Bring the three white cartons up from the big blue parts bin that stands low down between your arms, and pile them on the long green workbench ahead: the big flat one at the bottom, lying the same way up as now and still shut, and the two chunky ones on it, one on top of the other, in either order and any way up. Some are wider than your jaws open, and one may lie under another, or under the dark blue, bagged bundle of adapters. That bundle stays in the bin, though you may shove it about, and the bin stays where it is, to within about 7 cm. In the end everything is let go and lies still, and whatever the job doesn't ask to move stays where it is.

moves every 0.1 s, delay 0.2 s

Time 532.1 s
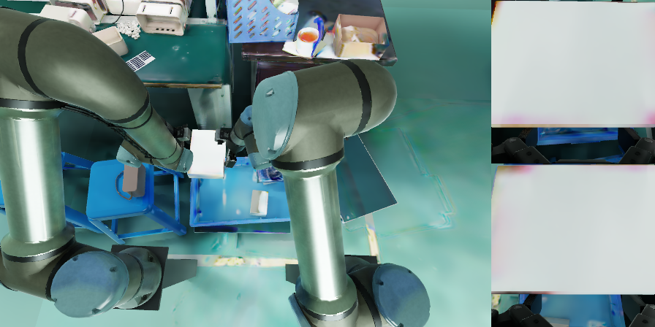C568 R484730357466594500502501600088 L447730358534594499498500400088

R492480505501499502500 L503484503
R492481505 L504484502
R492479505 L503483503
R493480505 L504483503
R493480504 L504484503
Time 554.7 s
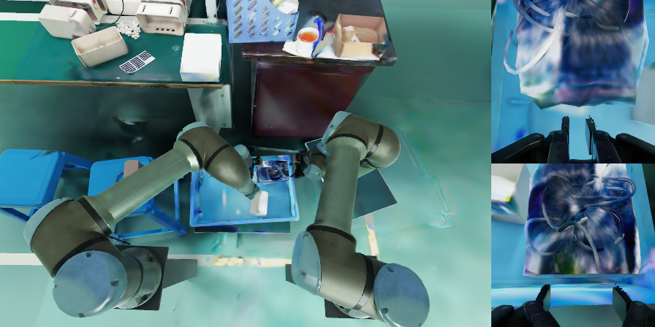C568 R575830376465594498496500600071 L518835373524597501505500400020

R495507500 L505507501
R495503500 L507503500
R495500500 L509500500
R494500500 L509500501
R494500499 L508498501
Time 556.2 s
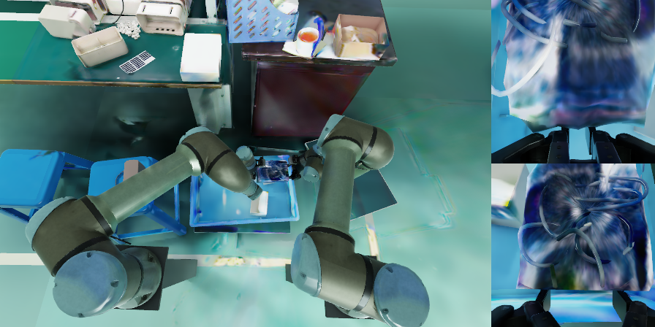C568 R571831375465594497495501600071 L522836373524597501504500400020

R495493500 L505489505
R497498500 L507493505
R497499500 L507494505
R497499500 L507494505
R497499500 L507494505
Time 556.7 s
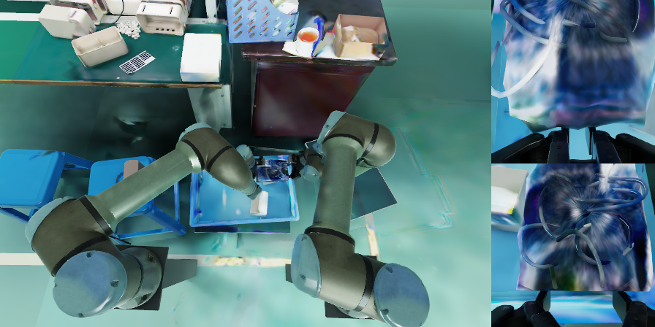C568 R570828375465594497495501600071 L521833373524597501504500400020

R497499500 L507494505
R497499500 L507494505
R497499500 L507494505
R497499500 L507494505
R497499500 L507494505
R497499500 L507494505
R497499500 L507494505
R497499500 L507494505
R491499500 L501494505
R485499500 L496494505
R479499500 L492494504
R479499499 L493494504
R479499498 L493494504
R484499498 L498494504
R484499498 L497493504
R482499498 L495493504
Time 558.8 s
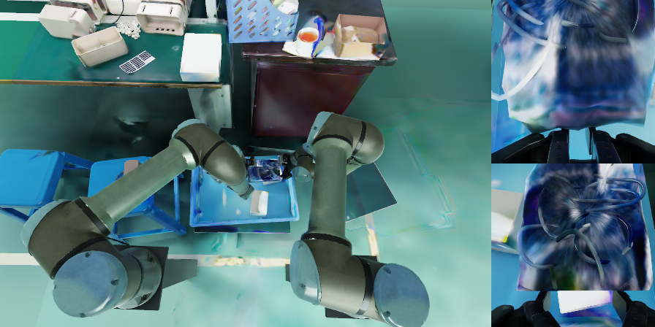C568 R557828375466594498495501600071 L508833372523597501504500400020

R479499498 L491493504
R479499498 L491493504
R480500498 L492494505
R480500498 L492494505
R480500498 L492494505
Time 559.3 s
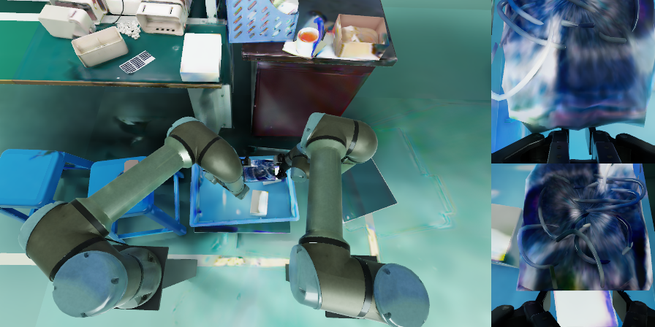C568 R550827374466594498495501600071 L501833372523597501504500400020

R478499499 L491494504
R479499499 L491494505
R480499499 L491494505
R480499499 L492494505
R479499499 L491494504
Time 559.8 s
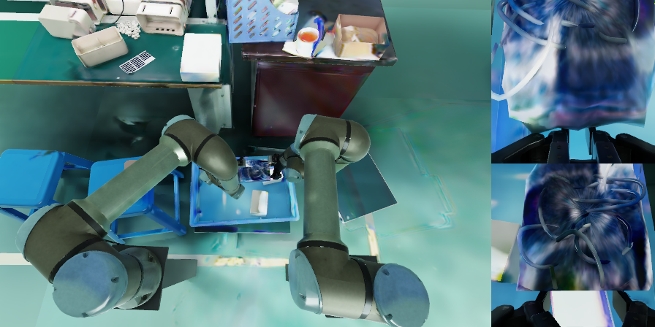C568 R542827374466594497495501600071 L494833372523597501504500400020

R479499499 L491494504
R479499499 L490494505
R480499499 L492494505
R480499499 L491494505
R480499499 L491494504
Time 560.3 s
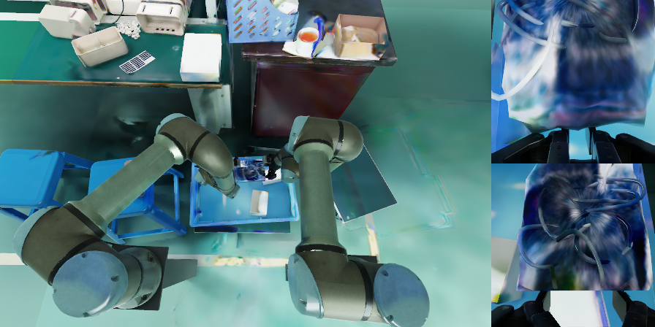C568 R535827374466594497495501600071 L486833371524597501504500400020

R479499499 L490494505
R479499499 L490495505
R480499499 L491495505
R480499499 L491495505
R480500499 L491495504
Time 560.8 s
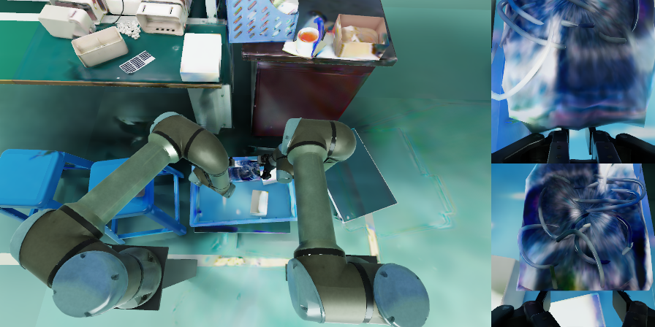C568 R528827374466594497495501600071 L479833371524597501504500400020

R479499499 L490495505
R479499499 L490495505
R480499499 L490495505
R480501500 L491496505
R480502499 L491498504
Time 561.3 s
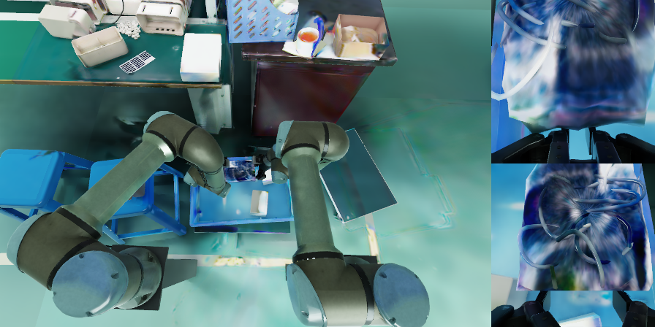C568 R521827373466594497495501600071 L472833371524597501504500400020

R480503499 L490499504
R479503498 L489501503
R479503498 L490501503
R481505498 L492504503
R483508498 L493506503
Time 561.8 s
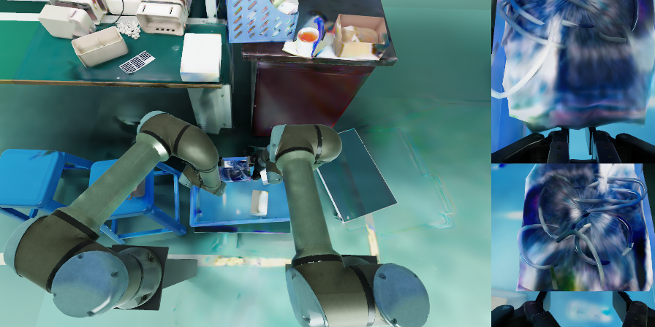C568 R514829373466594498495501600071 L465834371524597501504500400020

R483510498 L493508503
R482510498 L492508503
R483509499 L494507503
R486511498 L496508503
R488513498 L499510503
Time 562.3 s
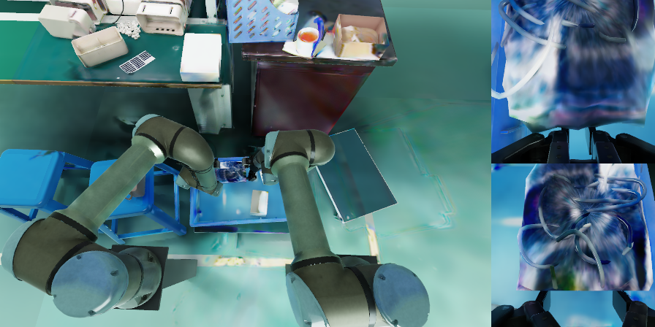C568 R508833373466594498495501600071 L460838371524597501504500400020

R489514498 L499513503
R489514499 L499513503
R489513499 L500511503
R491514499 L501512503
R493514498 L503513503
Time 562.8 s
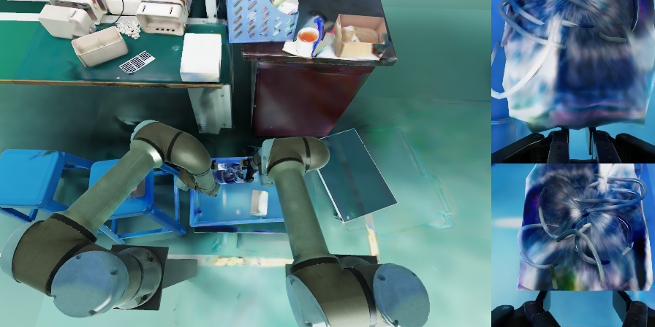C568 R506839373466594498495501600071 L457844371524597501504500400020

R494515499 L504514504
R494515499 L504513503
R494515499501499501500 L504512504
R494513498 L504509503
R495512499 L505505504
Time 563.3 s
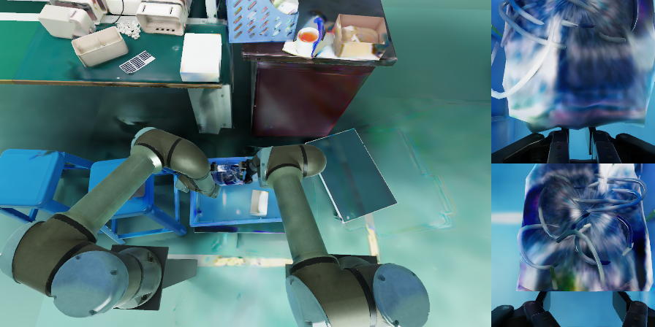C568 R505846373466594498495501600071 L456851371524597501504500400020

R495511499 L505502504
R495509499 L506501504
R495508499 L506501504
R495507499 L505500504
R496507499 L505499504
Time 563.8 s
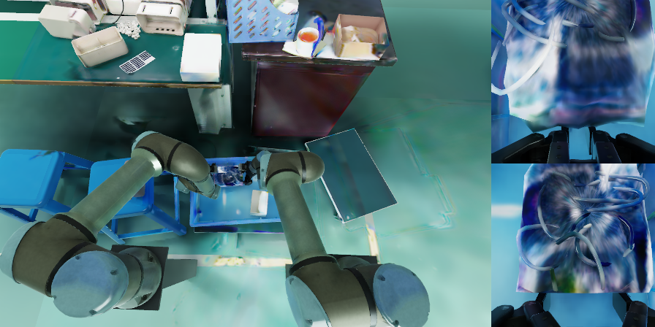C568 R505852373466594498495500600071 L456854370524597501504500400020

R496505499 L505499504
R497503499 L504499503
R498502500500500500500 L502499502500500499500
R500501500 L501498502
R501500500 L499499502
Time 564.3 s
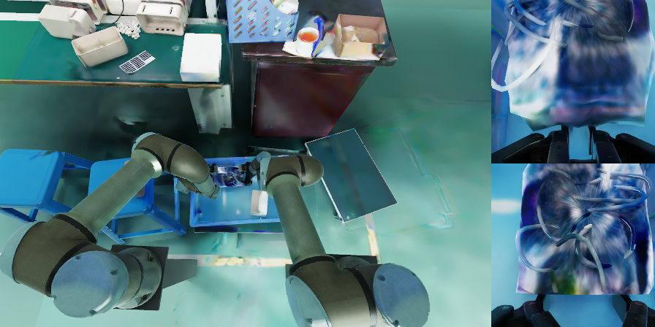C568 R505854373466594498495500600071 L456855370524597501504500400020

R502499500 L498499502
R503499500 L497499502
R503498502 L497498501
R502497503 L498498501
R502496503 L498498502
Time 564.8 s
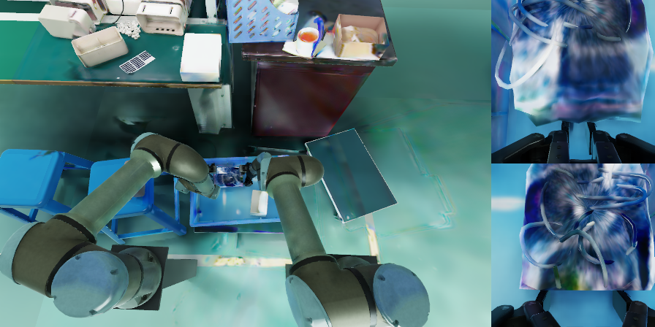C568 R506855372466594498495500600071 L455855370524597501504500400020

R502496503 L499497504
R502496503 L499497504
R502497503 L499497503
R502497503 L498497503
R503497503 L498496503
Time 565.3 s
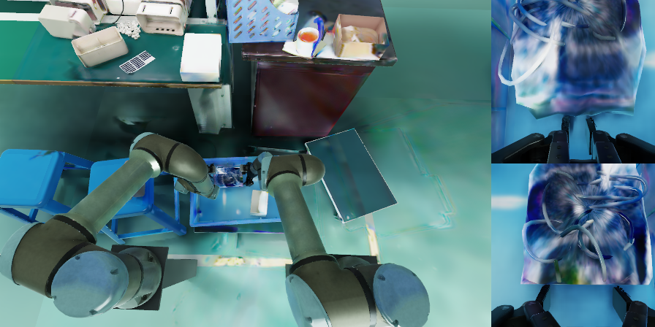C568 R507854372466594498495500600071 L454855370524597501504500400020

R502496503 L499496504
R502496503 L499497504
R502496503 L499497504
R502496503 L499497503
R501497502 L500497503
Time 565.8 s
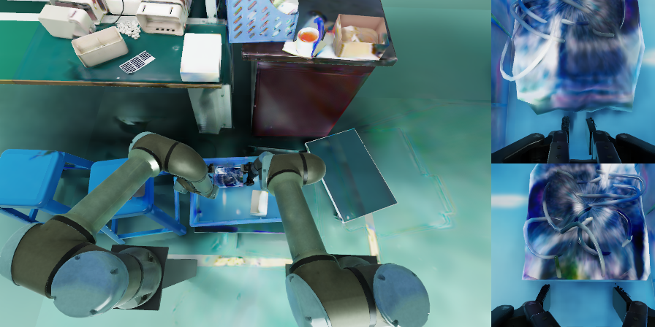C568 R508853372466594498495500600071 L453855370524597501504500400020

R500498502 L500498503
R500498503 L500498504
R500498502 L501498504
R500498502 L501498503
R500499502 L501499502
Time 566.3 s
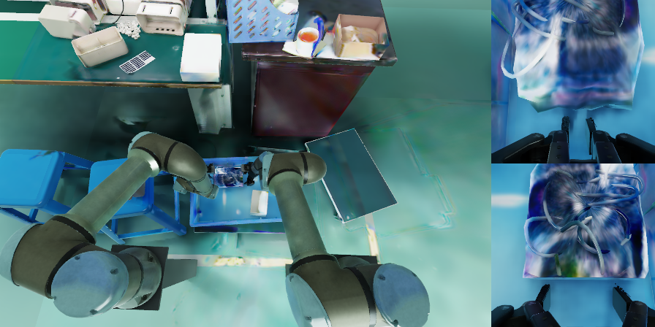C568 R508853373466594498495500600071 L452854370524597501504500400020

hold
hold
hold
hold
R501496498 L500495496
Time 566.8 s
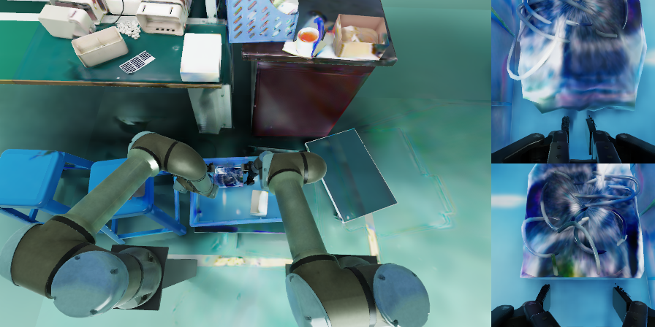C568 R508852373466594498495500600071 L453854371525597501504500400020

R502491497 L499490493
R503487497 L500485491
R503486498 L500485492
R502487498 L501486492
R502487498 L500487492
R503487498 L501486492
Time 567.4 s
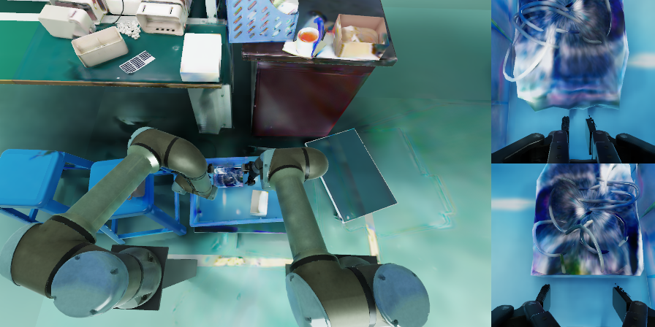C568 R509848371466594498495500600071 L452849367525597501504500400020

R504487497 L500486492
R503487497 L501485492
R503488497 L500487493
R503488497500501500517 L502487492500500500540
R504488496500501500517 L503487492500500500540
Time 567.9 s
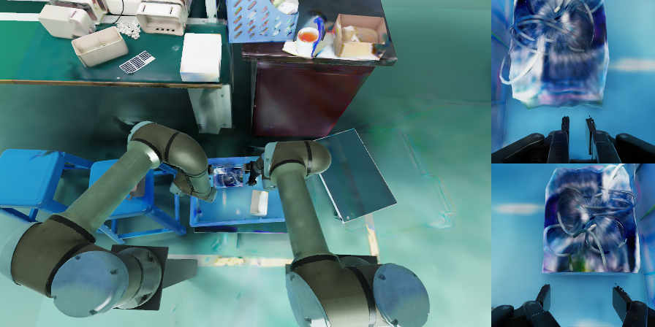C568 R510843369466594498495500600071 L452843363525597501504500400020

R505488495500501500517 L505486490500500500540
R505488495 L505486491500501500540
R505489496 L504488491500501500540
R505490495501501501500 L506489492500501500532
R506491494 L509490491500501499520
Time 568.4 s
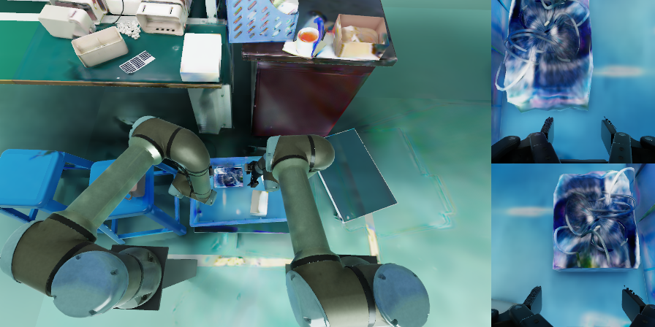C568 R513838367466594498496501600088 L454837359525597501504500400068

R506491493500502502500 L511490491500501499508
R506491494 L510491491
R506491494 L509491491
R507492493 L511493492501501499500
R507493493501501501500 L513494492
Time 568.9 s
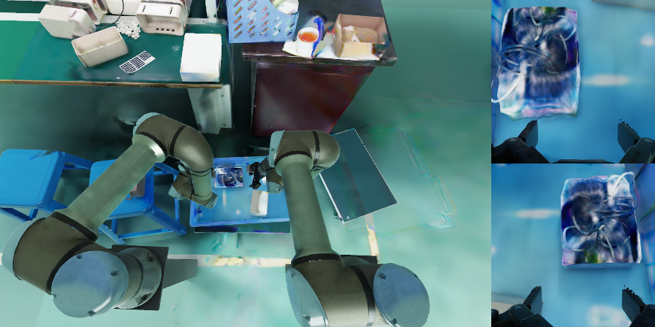C568 R515834363464593499498501600088 L458833355526597500503499400088

R508494492 L515496492500502499500
R508495492501502501500 L514496490
R508495492 L513496493
R508496492500501501500 L513497493500501499500
R507496492 L514498494
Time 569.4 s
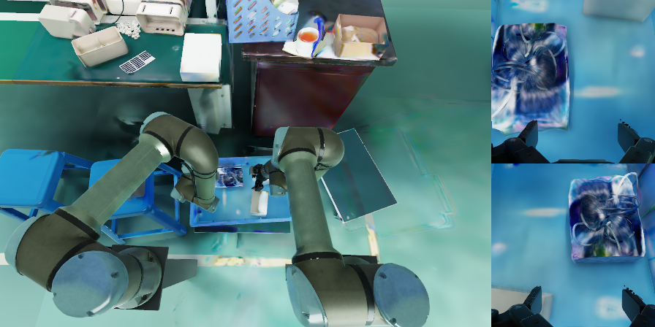C568 R519832359463593500500500600088 L464831351527596500501499400088

R508497491500501501500 L516499493
R508497491 L515500492500501500500
R508498492500502501500 L514500493
R508498492 L513501492500502499500
R508499491500501502500 L514501492
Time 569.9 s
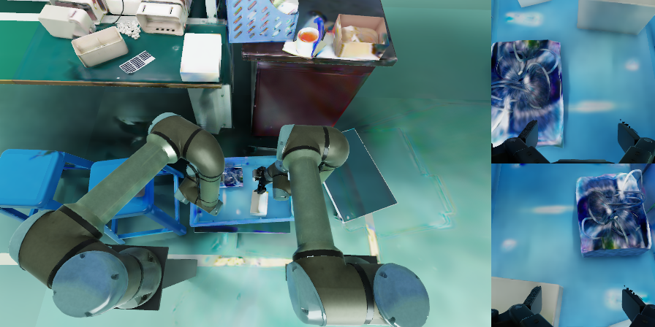C568 R522830355462592500501500600088 L470830349528596500499500400088

R509500489 L514501492
R509500490501501501500 L515501492
R508501489 L513501492500501500500
R508501489500502501500 L513502492
R508501489 L514501493500502499500
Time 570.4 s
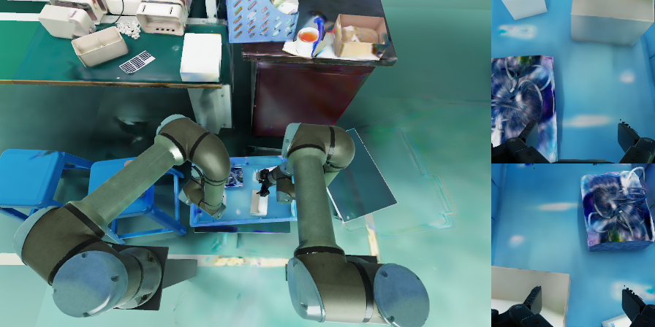C568 R526830351460592502502499600088 L477830346529596499498500400088

R509501488 L514501492
R508501488500501501500 L515501492
R508501488 L514501492500501500500
R507501488 L513502492
R508501488500501501500 L514501493500502499500
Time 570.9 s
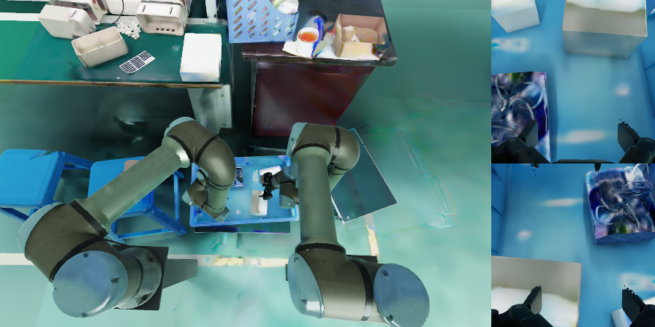C568 R530830347458591502504500600088 L484830343530595499496500400088

R509501488 L514501493
R509501488 L515501493
R508501489500501501500 L514501493
R507501489 L514501493500501499500
R508501489 L513501493
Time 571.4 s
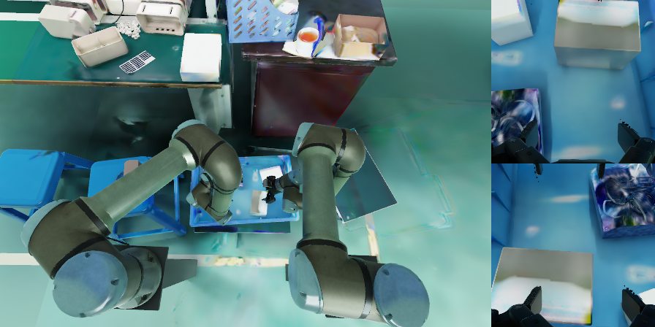C568 R534830342458590503506499600088 L491830341531595498495500400088

R508501488499501501500 L514501492500502499500
R509501488 L515501492
R507501489500502501500 L514501493
R507501489 L513501493500501500500
R507501489500501501500 L512502493
